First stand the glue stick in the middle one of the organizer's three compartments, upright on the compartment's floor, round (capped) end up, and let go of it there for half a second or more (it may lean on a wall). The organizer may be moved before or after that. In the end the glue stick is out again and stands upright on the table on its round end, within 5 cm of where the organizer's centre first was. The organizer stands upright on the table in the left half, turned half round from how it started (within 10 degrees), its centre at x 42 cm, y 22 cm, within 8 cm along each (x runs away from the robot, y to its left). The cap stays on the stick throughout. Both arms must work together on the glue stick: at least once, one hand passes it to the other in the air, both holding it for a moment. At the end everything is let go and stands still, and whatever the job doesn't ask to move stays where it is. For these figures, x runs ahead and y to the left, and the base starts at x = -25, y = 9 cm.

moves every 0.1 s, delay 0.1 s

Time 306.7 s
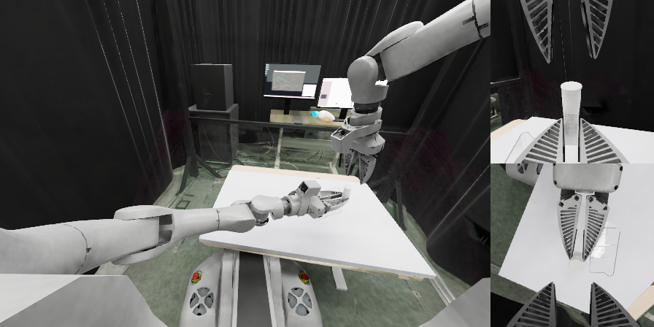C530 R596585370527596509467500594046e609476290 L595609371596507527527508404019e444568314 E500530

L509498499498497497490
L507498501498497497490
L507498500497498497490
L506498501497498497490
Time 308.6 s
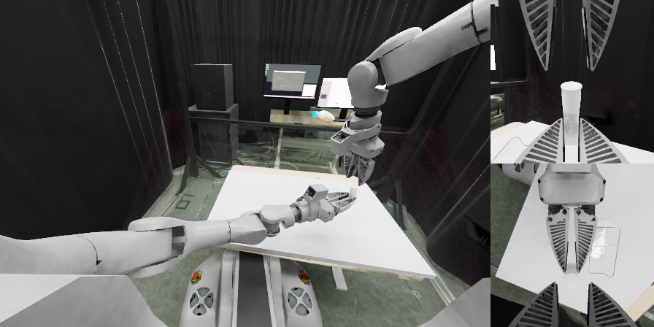C530 R596588370527596510467499595040e609476290 L601608371594502533533501406019e451572310 E500530

R503509500
R503508500
R503508500e505509502
R503508500e506510502
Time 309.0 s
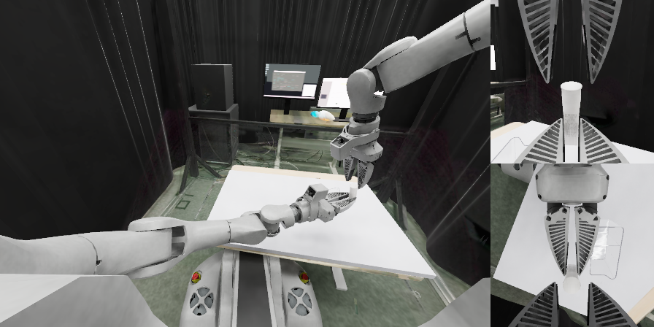C530 R598592370528596511467499594040e610478291 L601608371594502533533501406019e451572310 E500530

R501508499
R501508499
R501506500
R500503501500499500474
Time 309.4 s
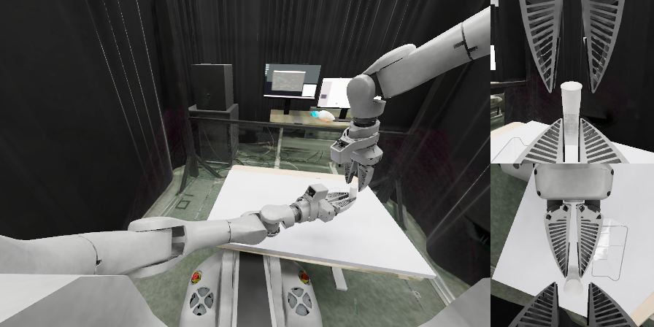C530 R598594370528596510468499595040e611480292 L601608371594502533533501406019e451572310 E500530

R500501501500499500474
R500501501500500500491
R500501500500500500492
R500501500500499500492
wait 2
